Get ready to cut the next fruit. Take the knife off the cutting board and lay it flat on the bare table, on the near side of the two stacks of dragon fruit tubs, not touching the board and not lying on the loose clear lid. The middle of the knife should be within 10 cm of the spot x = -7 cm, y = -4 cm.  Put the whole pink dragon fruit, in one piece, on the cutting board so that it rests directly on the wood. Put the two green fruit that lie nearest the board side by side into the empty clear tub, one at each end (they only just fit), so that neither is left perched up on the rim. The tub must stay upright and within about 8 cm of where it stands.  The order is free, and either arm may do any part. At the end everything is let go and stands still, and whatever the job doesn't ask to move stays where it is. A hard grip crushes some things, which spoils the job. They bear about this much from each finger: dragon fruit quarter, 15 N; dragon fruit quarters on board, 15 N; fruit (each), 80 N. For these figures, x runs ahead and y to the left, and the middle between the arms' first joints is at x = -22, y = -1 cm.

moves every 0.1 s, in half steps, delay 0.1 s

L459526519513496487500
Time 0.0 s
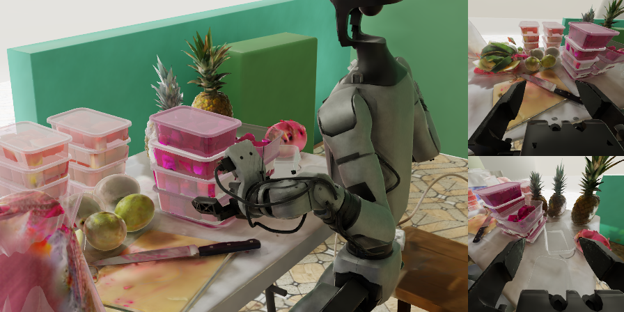C521 R553618629404527505507505600082e602626590 L492621509436527572573494568082e554628495

L420552540526490475500
L394574553530486464500
L392584554528484458500
L394588556523482454500
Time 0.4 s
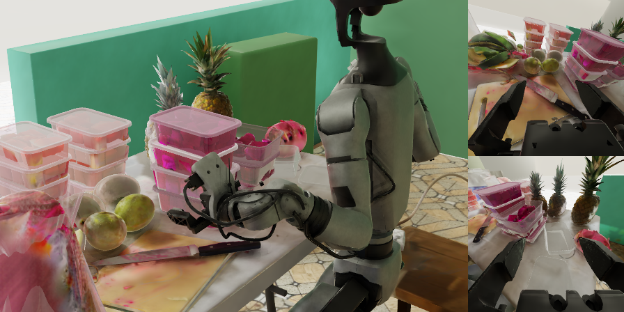C521 R553618629404527505507505600082e602626590 L473632519434524572564467569082e541631500

L394588556519480452500
L400584553510478449500
L407580553506476447500
L430564540501480453500
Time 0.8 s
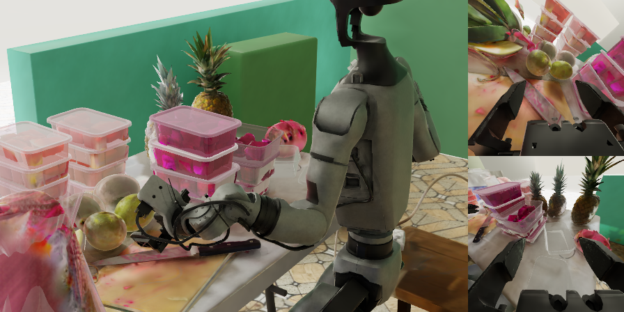C521 R553618629404527505507505600082e602626590 L456643528434535566544446572082e527631507

L448552531498484461500
L474530515496492475500
L488510507495496491500
L494496502
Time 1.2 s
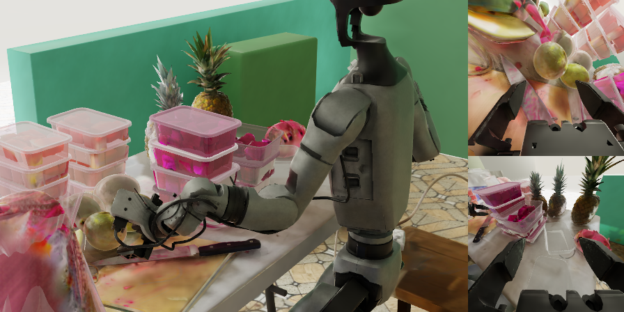C521 R553618629404527505507505600082e602626590 L450650531436547561527440575082e519628513

L494490505
L494488505
L494488505
L494488505
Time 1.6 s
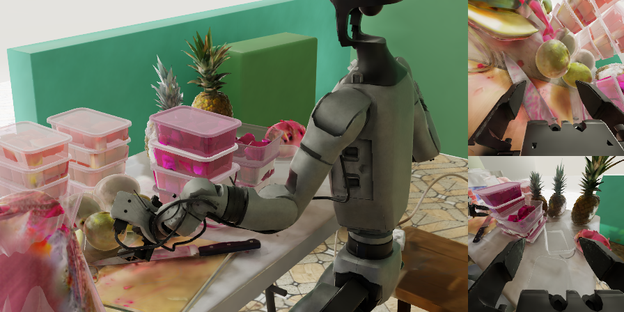C521 R553618629404527505507505600082e602626590 L450650531436547560527440576082e519628513

L495490504
L497494502
hold
hold
